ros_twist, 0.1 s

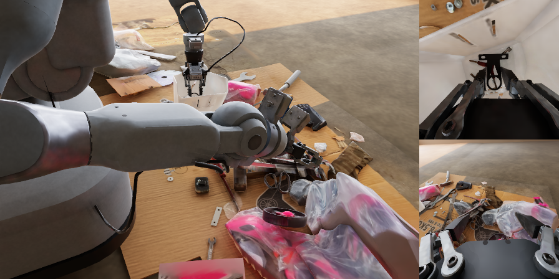R 417 -326 220, 78 24 -59, 28 -96 -2, 101. L 400 263 56, -6 -17 -98, -95 30 0, 30. Camera -64 -801 718, 36 72 -59, 90 -44 1

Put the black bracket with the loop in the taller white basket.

right_twist: {linear: {x: 0.000, y: 0.000, z: 0.000}, angular: {x: 0.00, y: 0.00, z: 0.00}}
right_gripper: {position: 0.101}
left_twist: {linear: {x: 0.004, y: -0.003, z: 0.001}, angular: {x: 0.00, y: 0.00, z: 0.00}}
left_gripper: {position: 0.043}
